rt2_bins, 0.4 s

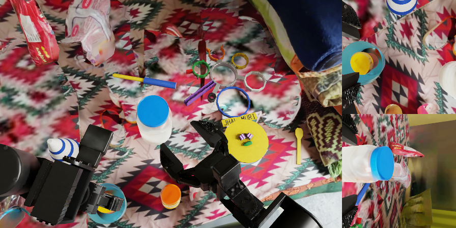R 376 -55 146, 89 41 -21, 42 -91 -1, 82. L 270 157 123, 7 -3 -100, -55 -84 -2, 59. Camera 158 6 865, 34 -8 -94, -23 -97 0

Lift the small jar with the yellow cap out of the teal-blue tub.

0 130 133 124 128 126 128 0 123 126 126 130 133 126 70
